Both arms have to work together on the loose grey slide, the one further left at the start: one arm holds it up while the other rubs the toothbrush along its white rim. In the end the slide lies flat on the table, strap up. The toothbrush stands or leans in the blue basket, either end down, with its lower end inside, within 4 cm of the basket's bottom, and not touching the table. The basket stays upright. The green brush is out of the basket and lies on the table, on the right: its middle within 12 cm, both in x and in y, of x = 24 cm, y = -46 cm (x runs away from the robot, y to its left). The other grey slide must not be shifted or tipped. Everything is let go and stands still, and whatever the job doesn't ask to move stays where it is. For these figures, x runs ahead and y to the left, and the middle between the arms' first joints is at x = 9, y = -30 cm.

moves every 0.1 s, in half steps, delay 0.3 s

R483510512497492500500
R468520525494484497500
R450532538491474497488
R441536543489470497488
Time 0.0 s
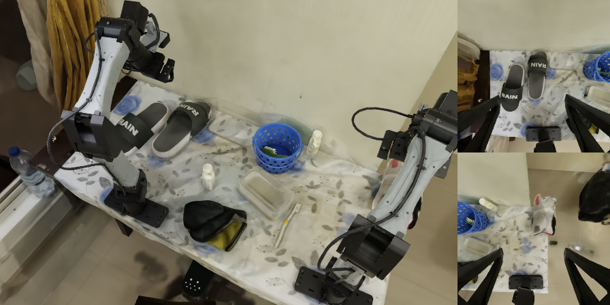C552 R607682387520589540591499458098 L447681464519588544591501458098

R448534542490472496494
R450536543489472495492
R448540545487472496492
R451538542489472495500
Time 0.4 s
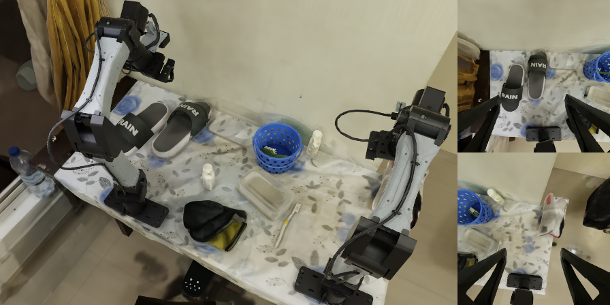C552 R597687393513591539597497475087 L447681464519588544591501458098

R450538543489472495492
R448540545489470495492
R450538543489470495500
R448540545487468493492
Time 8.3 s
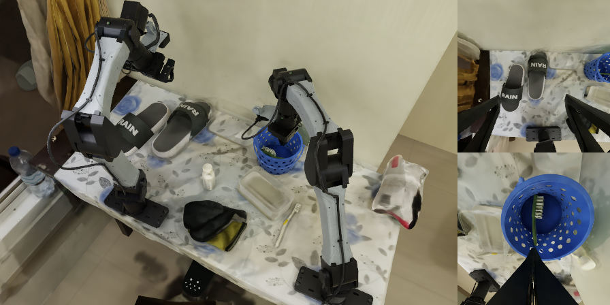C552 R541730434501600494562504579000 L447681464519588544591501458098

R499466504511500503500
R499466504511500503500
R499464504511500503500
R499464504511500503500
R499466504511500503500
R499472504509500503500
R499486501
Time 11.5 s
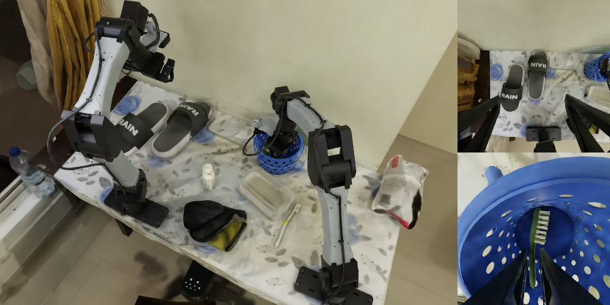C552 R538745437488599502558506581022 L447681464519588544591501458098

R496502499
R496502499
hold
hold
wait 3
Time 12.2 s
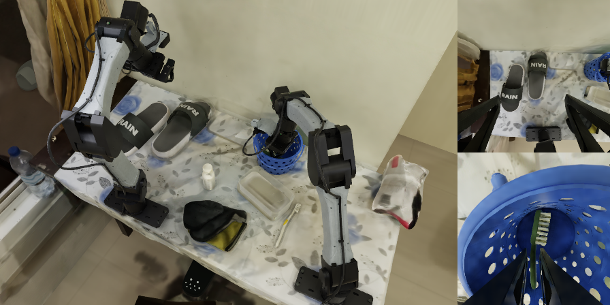C552 R537745437486599501558507581022 L447681464519588544591501458098

hold
R506510497497500500500
R508516494496500499500
R510520493493500499500
R511522494493500499500
R513524496493500499500
R511528494491498497500
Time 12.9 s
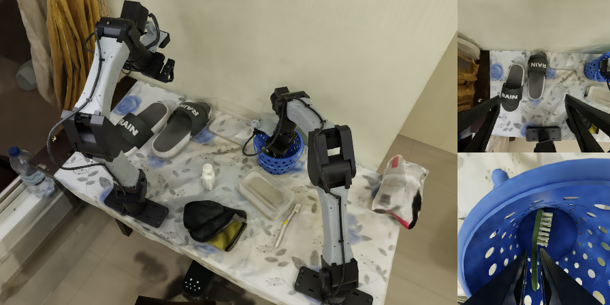C552 R537746436486599500558508581022 L447681464519588544591501458098

R510530493491498497500
R507532493491498497500
R506528494491500497500
R507524496491500497500
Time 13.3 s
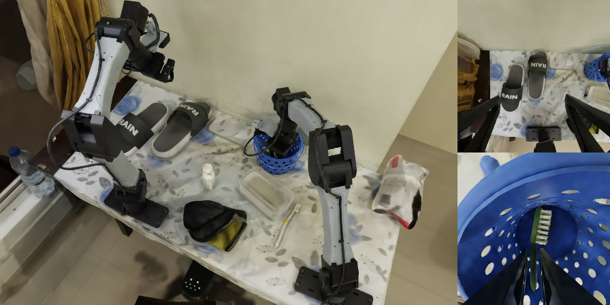C552 R538746436486599500558508581022 L447681464519588544591501458098

R507522496493500499500
R506518497494500497500
R506516497
R506514497
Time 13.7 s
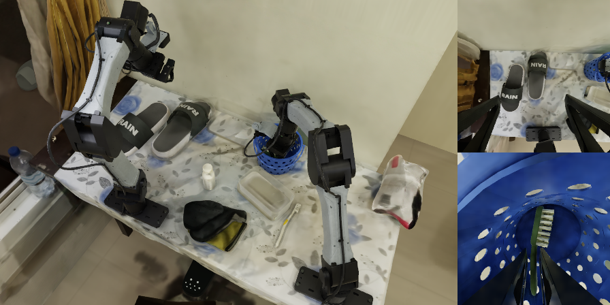C552 R538748436486599498558509581022 L447681464519588544591501458098

R506510497
R506510497
R507510496
R507510493
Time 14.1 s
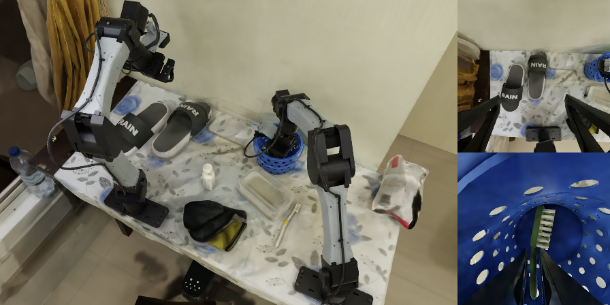C552 R538749436486599498557510581022 L447681464519588544591501458098

R507510493
R507508493
R507508493
R507508493
R507508493
R506508491
R506508491496500499493
R507508493496500499493
R506506494496500499489
R504506493496500499490
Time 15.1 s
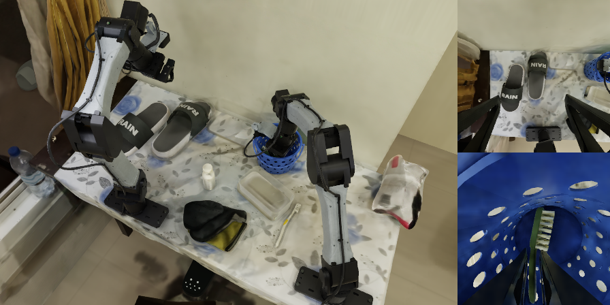C552 R538749437485599498557510582018 L447681464519588544591501458098

R504506493497500497492
R503506491496500499494
R503506491496500499495
R503506491497500497495
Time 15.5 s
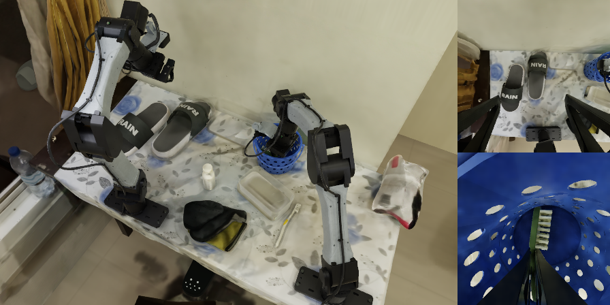C552 R538749437485599498557510582007 L447681464519588544591501458098

R503506491496500499495
R503506491
R504494490
R504482487
R505460489499500499495
R504438493503500500495
R506410494510500501495
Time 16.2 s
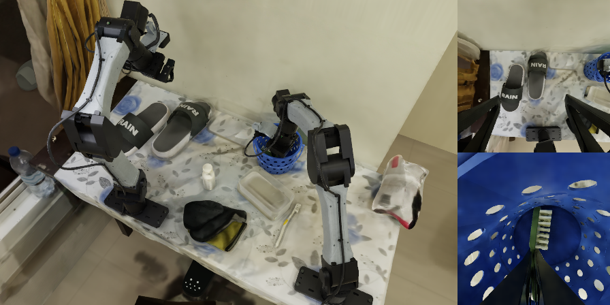C552 R538749437485599497557511582006 L447681464519588544591501458098

R500384500516500504514
R493354507527500509495
R488358516531498511494
R481336523541498515495
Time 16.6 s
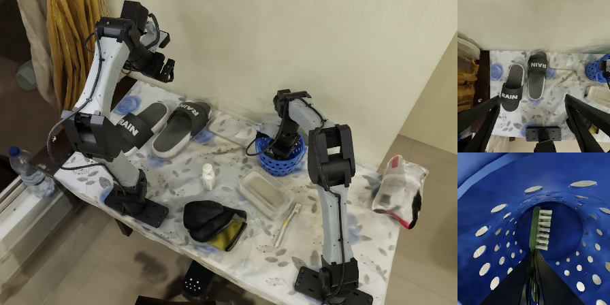C552 R541747433489599491558513580008 L447681464519588544591501458098

R478360526538498515495
R476364530540498516500
R477368533541498518500
R475382534540498516514
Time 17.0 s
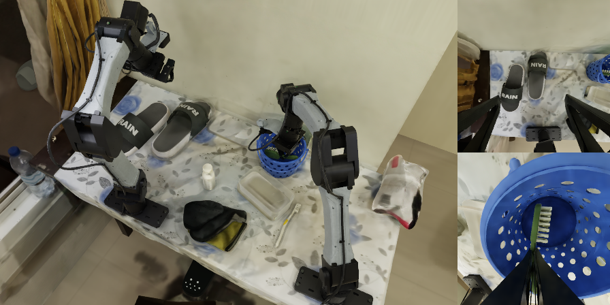C552 R542736431490599493558511580005 L447681464519588544591501458098

R475390534538498515496
R475402532536496515494
R474410530534496516495
R474414530533496515500
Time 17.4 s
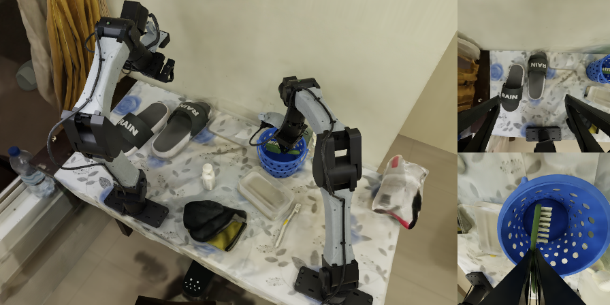C552 R543731432489599497559509581006 L447681464519588544591501458098

R474414530533498515500
R500500500500500500500
R500500500500500500500
R501518496494500497500
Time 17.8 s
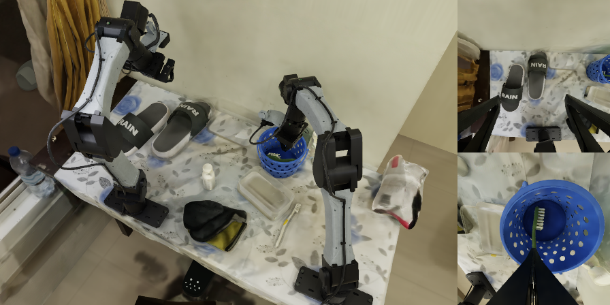C552 R542728433488599500558507581000 L447681464519588544591501458098

R501518496494500497500
R501518496
R501518496
R501518496
R501516496
R501516496
R501510496
R500504497
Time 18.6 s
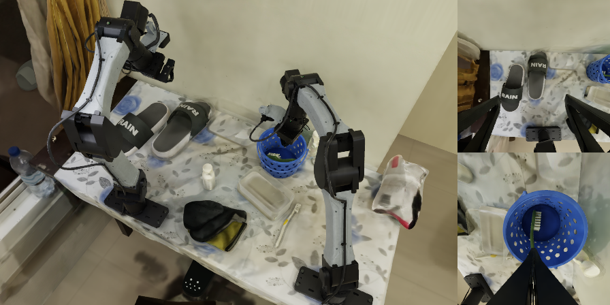C552 R542726433488599502558506581000 L447681464519588544591501458098

hold
hold
hold
R507510490490496493528
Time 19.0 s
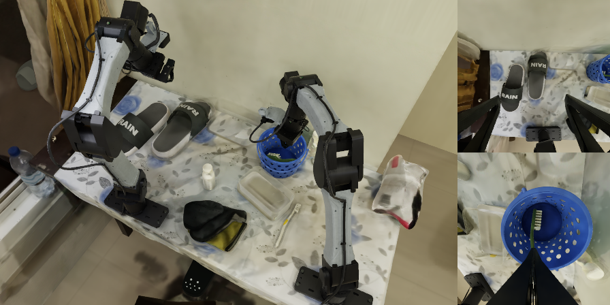C552 R542727433489599500559506581000 L447681464519588544591501458098

R514518480480490483528
R515528484477486478519
R511530491481484476500
R504530496488484483500
R500532500494488489500
R500518503500490494500
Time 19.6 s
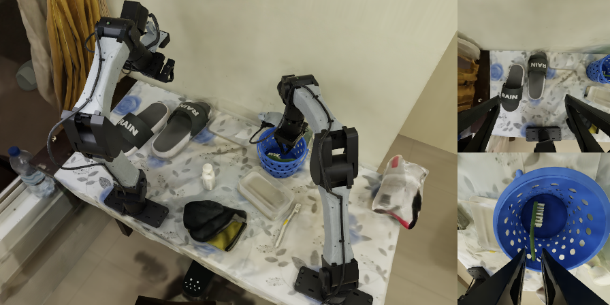C552 R545733431498599489557510581028 L447681464519588544591501458098

R500520503503494497500
R497526503503494500500
R494526506504494501500
R493518510507494501494
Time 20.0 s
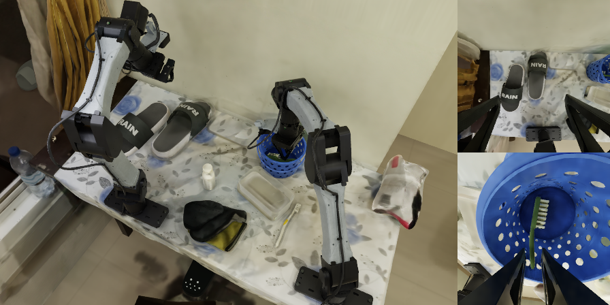C552 R545738430503599485555511583028 L447681464519588544591501458098

R493512510509494503494
R493510507507494501500
R496504507506496503500
R494500506506496503500
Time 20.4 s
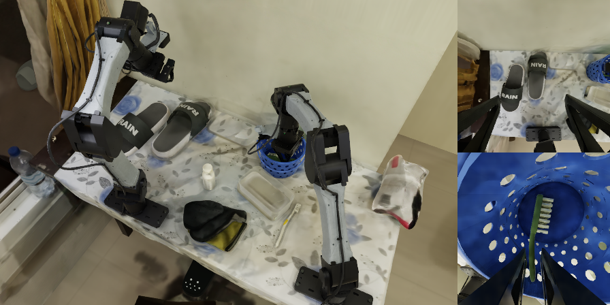C552 R545743429503599484555512583022 L447681464519588544591501458098

R496502501504496501500
R496502501504496501500
R496496504506496503500
R494494506506496503500
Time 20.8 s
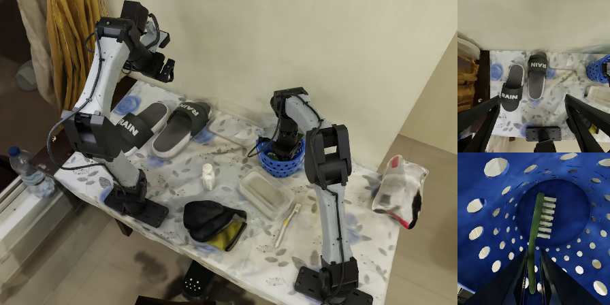C552 R545746429504598483555512583022 L447681464519588544591501458098

R494494506506496503500
R494494506504496501500
R494494506504496501500
R496494504504496501500
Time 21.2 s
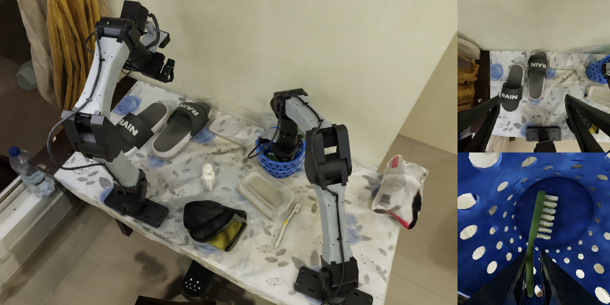C552 R545746429504598483555512583022 L447681464519588544591501458098

R496494504504496501500
R496494504
R496494501
R496494501
R497494500
R499494499
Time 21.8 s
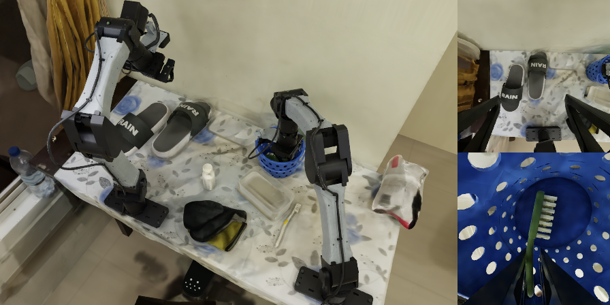C552 R545746429503599484554512584022 L447681464519588544591501458098

R500494500
R501494499
R501494499
R501494499
